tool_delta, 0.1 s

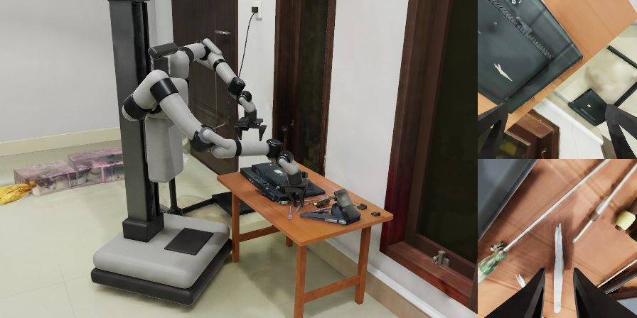R 235 798 1674, 17 98 -8, 90 -19 -38, 24. L 53 643 2028, 1 100 3, -95 0 31, 89. Camera 816, 0 34 94, 100 0 0

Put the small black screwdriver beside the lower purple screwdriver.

R500500500500500500501 L500500500500500500500
